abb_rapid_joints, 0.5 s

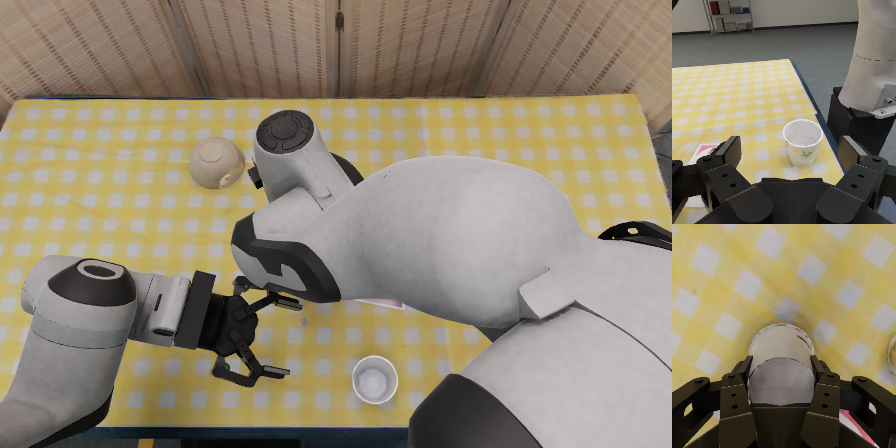R joints 26 23 6 -124 -6 148 -41, 486 52 69, 2 0 -100, 53 -85 1, 46. L joints -11 -9 14 -164 -70 108 111, 275 55 177, -13 -91 -38, -99 15 -2, 85. Camera 161 -15 851, 40 1 -92, 2 -100 0
T_ROB_R: MoveAbsJ [26.1,23.4,5.9,-123.5,-5.5,147.7,-41.1], vmax, fine, tool0;
T_ROB_R: g_MoveTo 45.6;
T_ROB_L: MoveAbsJ [-11.2,-8.7,13.5,-164.4,-70.3,108.2,110.9], vmax, fine, tool0;
T_ROB_L: g_MoveTo 84.9;

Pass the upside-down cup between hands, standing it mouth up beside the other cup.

T_ROB_R: MoveAbsJ [25.5,20.0,6.7,-124.2,-4.2,144.0,-42.1], vmax, fine, tool0;
T_ROB_R: g_MoveTo 45.5;
T_ROB_L: MoveAbsJ [-11.2,-8.7,13.5,-164.4,-70.3,108.3,110.9], vmax, fine, tool0;
T_ROB_L: g_MoveTo 85.0;
